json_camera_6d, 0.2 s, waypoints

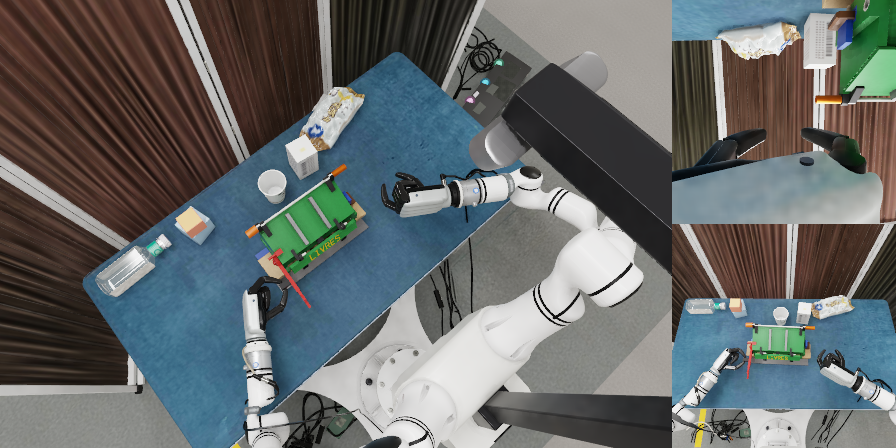R 129 -101 1080, -59 -62 51, -79 58 -21, 33, tips -9 73 130, -9 128 136, -15 88 81, -33 87 76, -52 92 73. L -123 147 1094, 79 -58 21, -62 -74 25, 13, tips -7 80 135, -5 118 142, 6 89 89, 23 90 84, 42 97 82. Camera 1201, 0 -33 -94
{"right": {"position": [0.129, -0.101, 1.080], "rotation": [0.170, 0.526, 0.833, -0.788, 0.581, -0.205], "gripper": 0.033, "thumb": [-0.009, 0.073, 0.130], "index": [-0.009, 0.128, 0.136], "middle": [-0.015, 0.088, 0.081], "ring": [-0.033, 0.087, 0.076], "little": [-0.052, 0.092, 0.073]}, "left": {"position": [-0.123, 0.147, 1.094], "rotation": [-0.011, 0.330, 0.944, -0.619, -0.744, 0.252], "gripper": 0.013, "thumb": [-0.007, 0.080, 0.135], "index": [-0.005, 0.118, 0.142], "middle": [0.006, 0.089, 0.089], "ring": [0.023, 0.090, 0.084], "little": [0.042, 0.097, 0.082]}}

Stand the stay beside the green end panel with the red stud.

{"right": {"position": [0.129, -0.101, 1.080], "rotation": [0.170, 0.526, 0.833, -0.788, 0.580, -0.205], "gripper": 0.033, "thumb": [-0.009, 0.073, 0.129], "index": [-0.009, 0.127, 0.135], "middle": [-0.015, 0.088, 0.081], "ring": [-0.033, 0.087, 0.076], "little": [-0.052, 0.092, 0.073]}, "left": {"position": [-0.120, 0.146, 1.094], "rotation": [-0.008, 0.327, 0.945, -0.622, -0.742, 0.252], "gripper": 0.000, "thumb": [-0.007, 0.080, 0.135], "index": [-0.005, 0.118, 0.142], "middle": [0.006, 0.089, 0.089], "ring": [0.023, 0.090, 0.084], "little": [0.042, 0.097, 0.082]}}
